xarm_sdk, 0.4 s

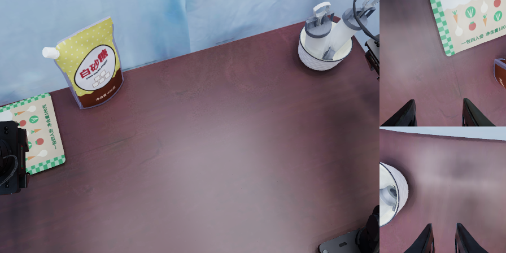R 277 -434 145, 24 -25 -94, -97 -14 -21, 22. L 317 231 163, 24 -7 -97, 94 -23 24, 40. Camera 49 37 710, 39 -14 -91, -34 -94 0
right.set_servo_cartesian([276.9, -434.1, 144.6, -167.6, -15.9, -85.5])
right.set_gripper_position(186)
left.set_servo_cartesian([317.2, 230.6, 163.4, 165.8, 0.4, 76.1])
left.set_gripper_position(350)

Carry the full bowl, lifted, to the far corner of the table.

right.set_servo_cartesian([276.2, -432.4, 145.0, -167.5, -15.6, -85.1])
right.set_gripper_position(194)
left.set_servo_cartesian([317.1, 230.7, 163.5, 165.8, 0.4, 76.1])
left.set_gripper_position(344)
